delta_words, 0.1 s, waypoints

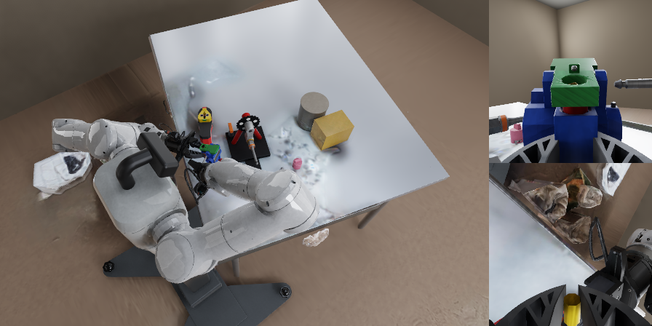R -165 1025 572, -44 75 50, -74 -62 27, 10. L -158 1064 672, 92 -13 -38, -37 4 -93, 25. Camera 1199, 0 86 51, 100 0 0

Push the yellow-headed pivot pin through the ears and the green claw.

R right 1 away 2 tipaway 0 close 10 L near 1 tipaway 0 close 25
